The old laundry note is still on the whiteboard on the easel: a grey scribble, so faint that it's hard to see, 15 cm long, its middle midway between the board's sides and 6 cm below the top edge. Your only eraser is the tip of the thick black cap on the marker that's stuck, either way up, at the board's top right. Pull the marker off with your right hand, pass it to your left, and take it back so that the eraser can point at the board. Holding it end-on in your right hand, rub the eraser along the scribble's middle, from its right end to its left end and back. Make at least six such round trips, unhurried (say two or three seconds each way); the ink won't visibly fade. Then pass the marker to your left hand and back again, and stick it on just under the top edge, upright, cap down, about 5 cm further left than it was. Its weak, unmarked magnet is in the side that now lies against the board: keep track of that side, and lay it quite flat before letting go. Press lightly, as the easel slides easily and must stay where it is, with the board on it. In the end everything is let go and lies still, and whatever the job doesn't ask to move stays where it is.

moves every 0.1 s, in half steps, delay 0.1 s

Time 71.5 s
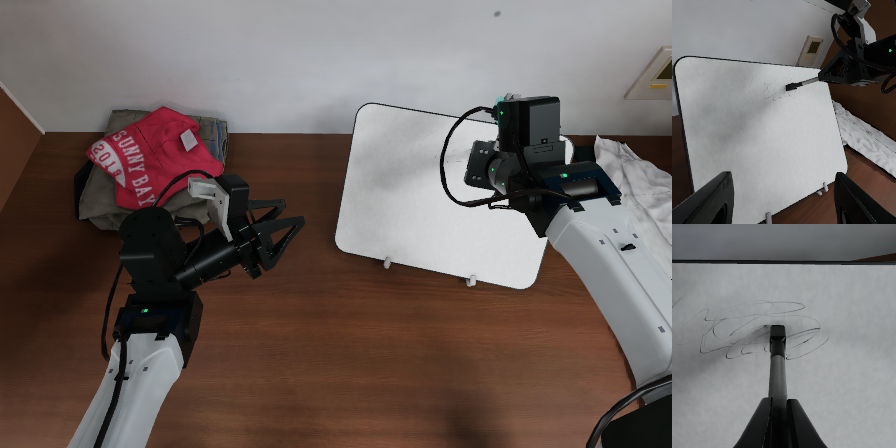C561 R564637355508568573599505484009 L484629327580507559558467426049

R550510490 L539516522546508532500
R548510490 L539508522548508532500
R536510492 L539502524550508532500
R524508493 L539496526552508532500
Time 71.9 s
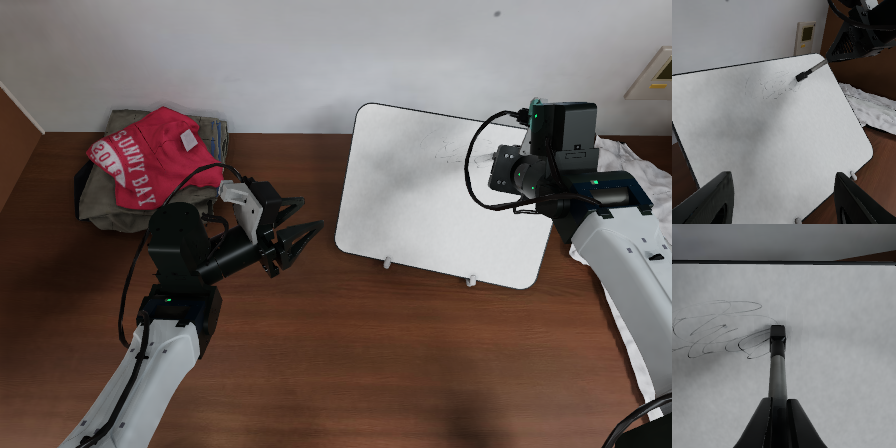C561 R572637353509568573599505484009 L491633330583508556556491418049

R512500493 L539490526554510531500
R508490490502498500500 L539490526554510531500
R495476472506494504500 L539490526556510531500
R482462457508488510500 L541492526555510529500
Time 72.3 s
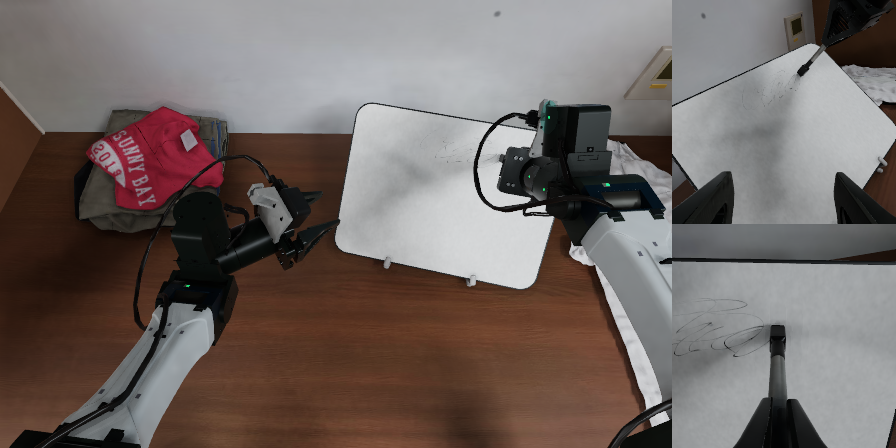C561 R574637351508568573599505485009 L497634333585508552549519415049

R458458450511482514500 L537492524551508528500
R440464451511480516500 L531492523543506524500
R428476451509478516500 L527490521541506522500
R434490465505482512500 L521488517531504517500
